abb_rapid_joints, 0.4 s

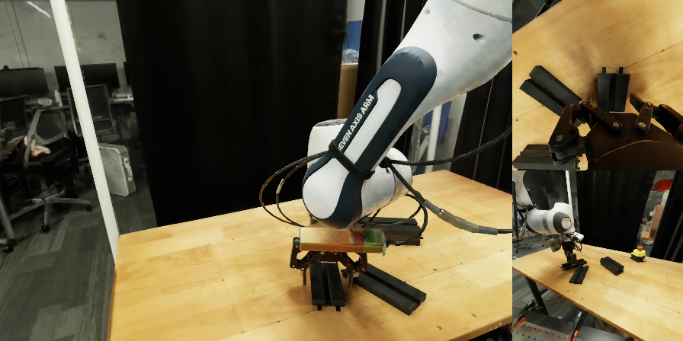R joints 34 12 -24 -142 11 153 41, 471 75 11, 0 1 -100, 65 76 0, 84. Camera 80 483 479, 79 -50 -35, -55 -83 -5
MoveAbsJ [34.4,12.5,-24.0,-142.0,10.8,153.1,41.4], vmax, fine, tool0;
g_MoveTo 83.8;

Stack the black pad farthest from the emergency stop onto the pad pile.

MoveAbsJ [34.0,13.0,-23.8,-141.4,11.3,152.9,39.6], vmax, fine, tool0;
g_MoveTo 79.8;
